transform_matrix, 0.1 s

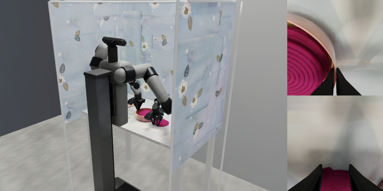R 275 -121 15, 0 -2 -100, 3 100 -2, 38. L 329 97 57, 1 -1 -100, 1 100 -1, 3. Camera -1073 -1116 852, 72 60 -34, 64 -77 0
right matrix: -0.999 0.032 0.000 0.275 0.032 0.999 -0.016 -0.121 -0.001 -0.016 -1.000 0.015; gripper: 0.038
left matrix: -1.000 0.012 0.005 0.329 0.012 1.000 -0.007 0.097 -0.005 -0.007 -1.000 0.057; gripper: 0.003

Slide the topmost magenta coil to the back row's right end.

right matrix: -1.000 0.027 -0.005 0.273 0.027 1.000 -0.009 -0.119 0.005 -0.009 -1.000 0.015; gripper: 0.040
left matrix: -1.000 0.013 0.005 0.328 0.013 1.000 -0.010 0.095 -0.005 -0.010 -1.000 0.057; gripper: 0.000
